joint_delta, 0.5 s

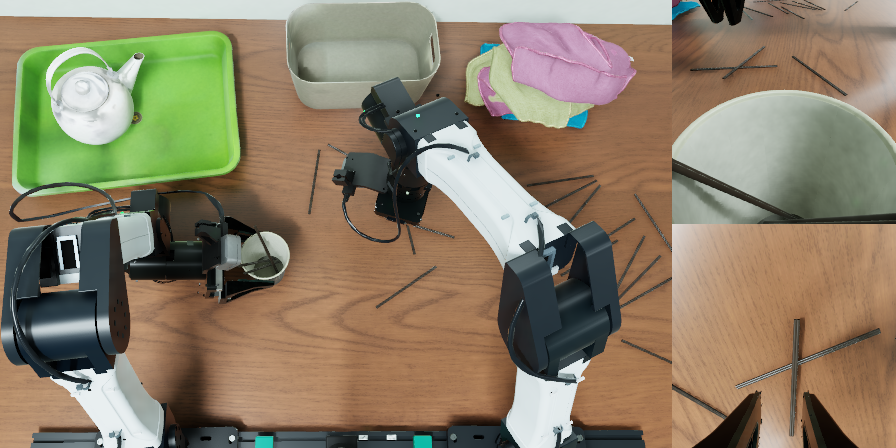R joints 26 118 94 -66 0 -49, 355 -85 83, 0 0 -100, 96 -28 0, 18. L joints 6 114 48 -37 76 103, 274 118 63, 6 -97 -23, -100 -6 0, 67. Camera 44 39 904, 33 -3 -94, -1 -100 3

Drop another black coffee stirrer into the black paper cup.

R441478391588501443501 L500500500500500500499
